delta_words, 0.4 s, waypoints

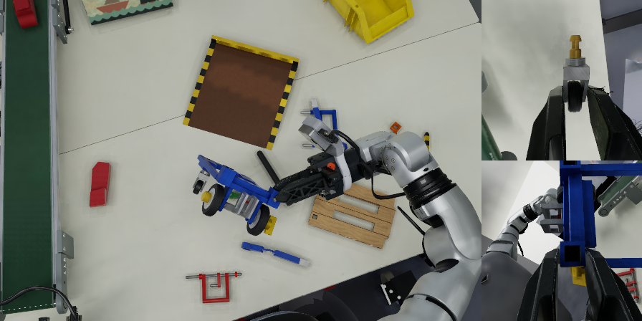R 54 745 213, -92 -4 -39, -26 82 52, 18. L -296 892 -7, 3 100 2, 11 1 -99, 17. Camera 947, 0 94 34, 100 0 0

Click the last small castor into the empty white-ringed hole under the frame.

R left 22 down 2 away 8 tipnear 5 cw 3 tipright 1 close 18 L left 24 up 16 tipaway 5 ccw 1 tipleft 2 close 17
